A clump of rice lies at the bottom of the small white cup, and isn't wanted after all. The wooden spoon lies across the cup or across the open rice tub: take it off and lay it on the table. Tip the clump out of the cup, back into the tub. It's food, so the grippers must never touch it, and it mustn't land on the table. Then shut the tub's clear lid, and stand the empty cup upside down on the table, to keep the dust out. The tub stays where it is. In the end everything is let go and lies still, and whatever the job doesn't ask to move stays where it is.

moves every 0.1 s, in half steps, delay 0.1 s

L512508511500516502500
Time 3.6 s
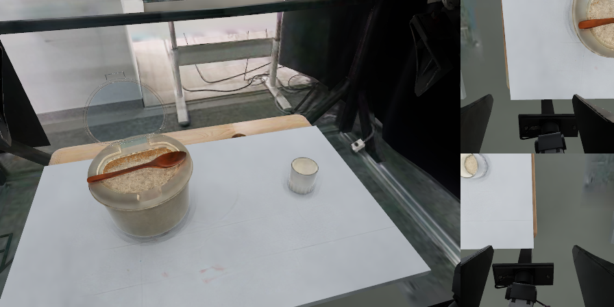C541 R592562366490590543598500522087 L418559323489588547598501522087

L526514521499530506500
L536522530498542508500
L540522531498548508500
L540522531498550508487
L541522533498552508487
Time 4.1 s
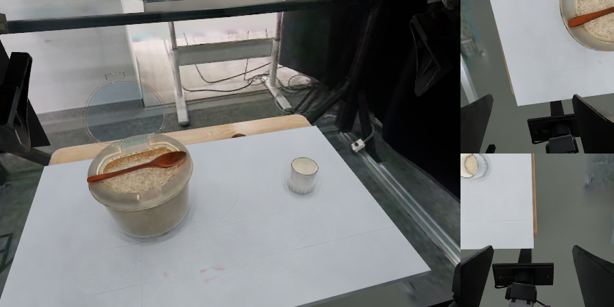C541 R592562366490590543598500522087 L423562327494588547600505503084

L543524535496554507488
L543526535497554505495
L543524535499554506493
L545524536499554506495
L545524534499554506493
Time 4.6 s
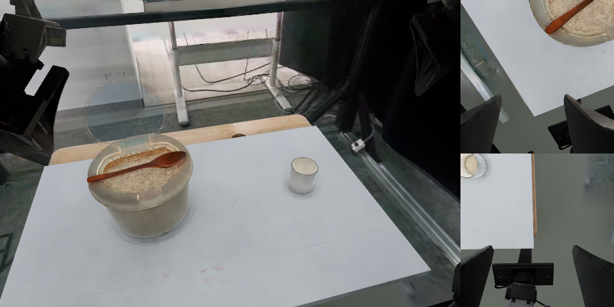C541 R592562366490590543598500522087 L431566333504589545595510471067

L545526536499554506495
L545526534499554506493
L545524534499554506495
L545524534499556506493
L545522536499556506495
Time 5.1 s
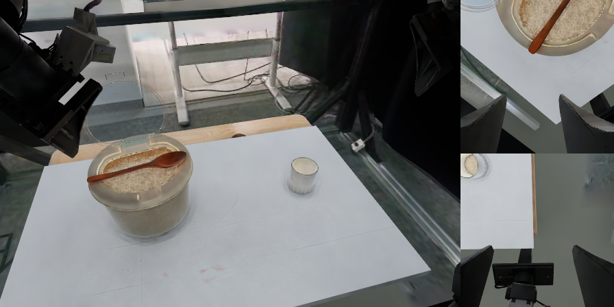C541 R592562366490590543598500522087 L438572340513591539580513442056

L544518538501556504493
L546512538503554505495
L545506536505552503493
L542502531505546503495
L535502525504540501500
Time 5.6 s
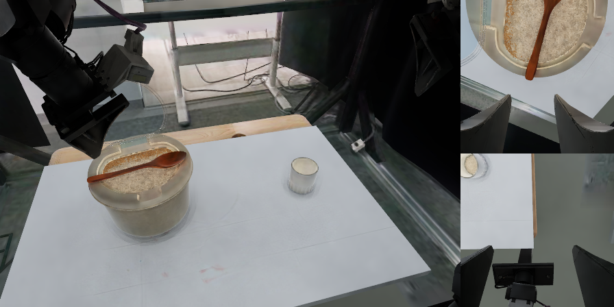C541 R592562366490590543598500522087 L445578346520593530557514419045

L524496518504528499500
L523496516504524499500
L523494516504522499500
L527496517502522499500
L525498517500522498500
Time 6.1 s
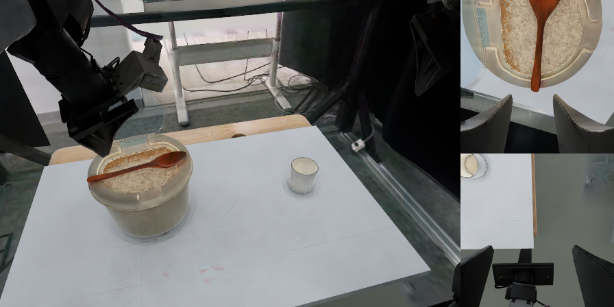C541 R592562366490590543598500522087 L448579349522594527543515411044

L525498517502522499500
L523496516503520497500
L520494511503516497500
L516492508503510495500
L515490506503508495500
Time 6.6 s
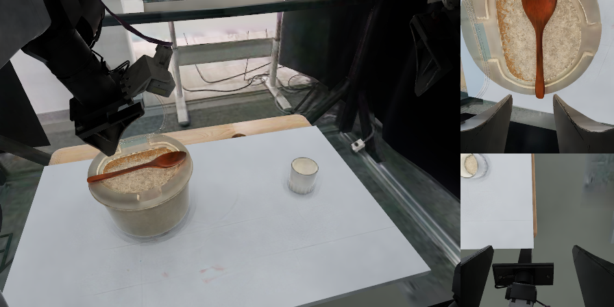C541 R592562366490590543598500522087 L450581350523594524534515407044

L515490506503506495500
L515490506503504495500
L515490506503504495500
L511492505501504494500
L507496504
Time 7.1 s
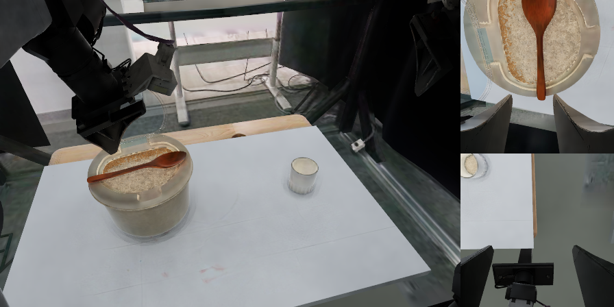C541 R592562366490590543598500522087 L452580351524594524532516407044

L503500503
hold
hold
hold
hold
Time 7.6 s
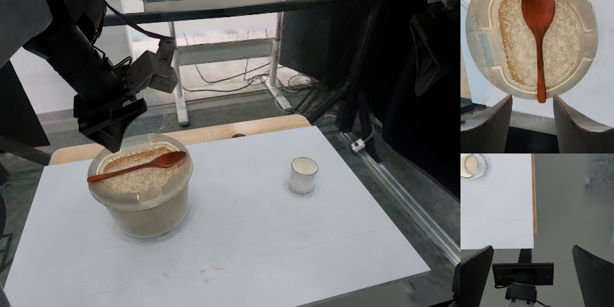C541 R592562366490590543598500522087 L452579351526593524531515406044

L503528503500496500500
L511554507
L511560499498494501500
L511550488498494501493
L507536489500492502493
L503530488501492502500
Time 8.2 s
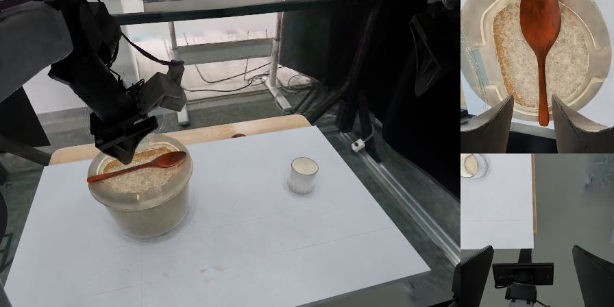C541 R592562366490590543598500522087 L455591354527593523531514406039

L501520488501492502500
L499514487501492502494
L499510489503494503494
L496508491503494503500
L497508489503494505500
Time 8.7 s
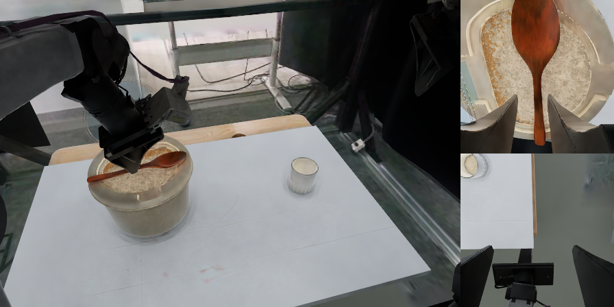C541 R592562366490590543598500522087 L456597354527594523533513406032

L496506491503494503500
L496508491503496505500
L496504491503496505500
L495498488503496503500
L494494490503494503500
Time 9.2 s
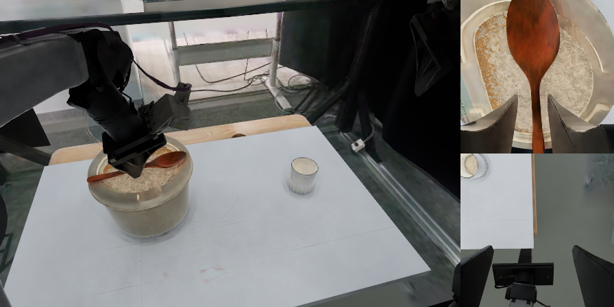C541 R592562366490590543598500522087 L457600355527594523533513406032

L494492490503494503500
L494492490505494503500
L494492490505496503500
L494492492503496505500
L495494495
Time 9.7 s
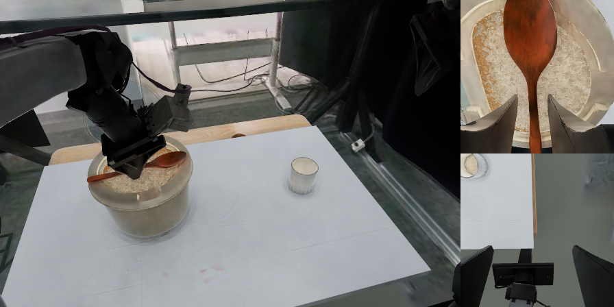C541 R592562366490590543598500522087 L456600354526593524534515407032

hold
hold
hold
hold
hold
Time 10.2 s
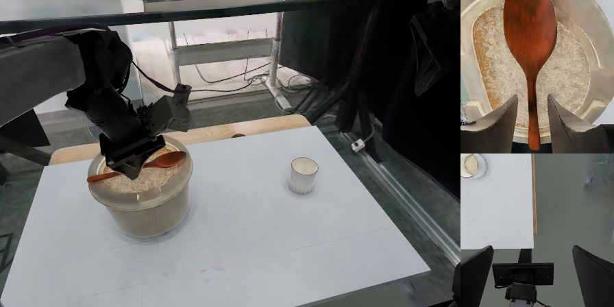C541 R592562366490590543598500522087 L456599353524594525535516408032

L502500500500500498468
L502500500500500498468
L502500500500500498487
L501500502500500498492
L501500502500500500492
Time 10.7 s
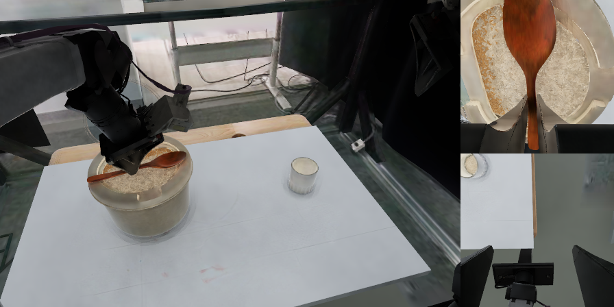C541 R592562366490590543598500522087 L456599353524594525535516408009

L502500500500500500492
R483524502503494503500 L502476500
R466550504509486504500 L504450499
R453560497511482507500 L506430501
R445554488513480507500 L522440495507492498492
R443550490514478510500 L537464476504482499492
R445550490514478510500 L543476459500474500492
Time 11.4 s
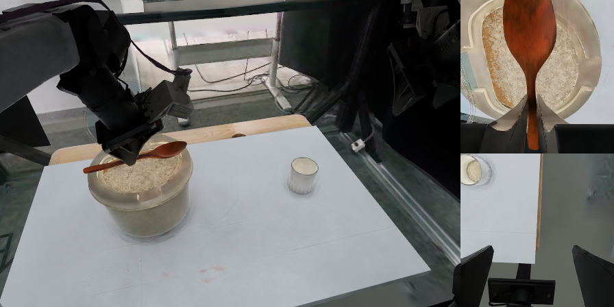C541 R585575369485587547595500530087 L458591351525594525536515408009

R445554490512478511500 L546484448500468500492
R442556492512478509500 L545496443500462500492
R442554492512478509500 L546502439498458501492
R443556490512476509500 L541512442498456501492
R444558492512476511500 L537522450498456501492
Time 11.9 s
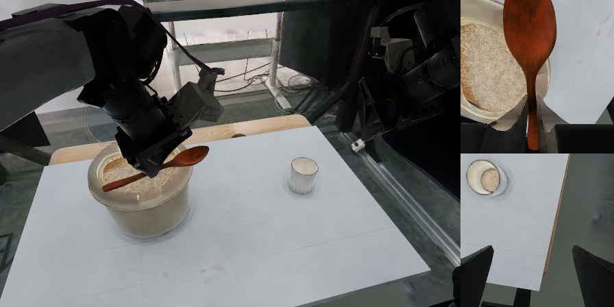C541 R575589370475582552591501542087 L471588340522593530549516415009

R445554490512478509500 L530528454497456503492
R445556490512476509500 L522546462497464503492
R442556492512476509500 L515560473499470504492
R446554493512476509500 L508568475499476506492
R447556491511476507500 L508574477499478506492
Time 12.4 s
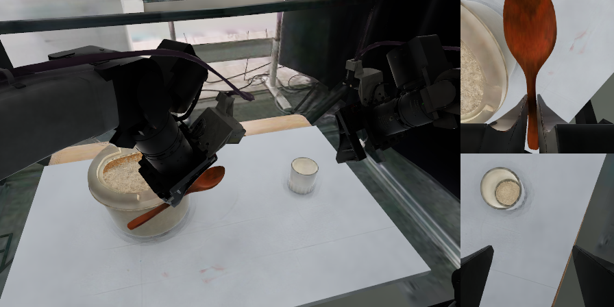C541 R565603371464575556585502553087 L479597331517593533564515425009

R447560491511474507500 L505576481501480504492
R447566491509474506500 L505578481501482504492
R464550489503480503500 L503580480499484506492
R479526486498486500500 L505580481499484506492
R487504493500490500500 L505582481499484506492
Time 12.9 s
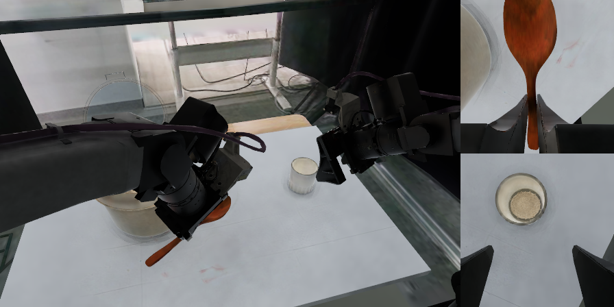C541 R557615371455569556578501562087 L483613326515593535570515431009

R486496497502492500500 L497560487498486508492
R488496497502492500500 L495560488496488509492
R488496497502492500500 L495558495498490510492
R492496500502494500500 L496562491496492509492
R494496500 L492558490494492509492
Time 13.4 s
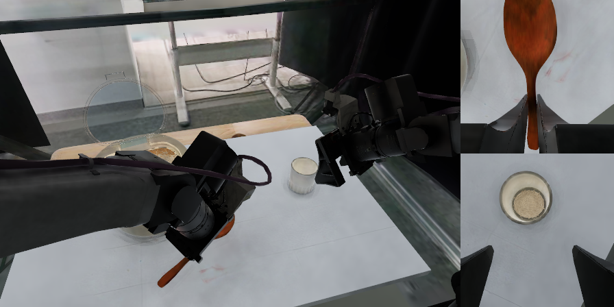C541 R556615370453570555577501564087 L486624324514592537574515435009

R496496501 L492548492496492509492
R498496501 L491538496498494510492
R498496501 L489534495498496510492
R499496504 L488534499498496510492
R500496502 L488534499496496509492
